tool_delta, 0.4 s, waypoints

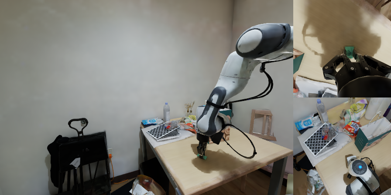R 357 508 629, 0 100 0, -70 0 -71, 33. Camera 520, -1 15 99, 100 4 0

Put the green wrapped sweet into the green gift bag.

R486469346500500528467
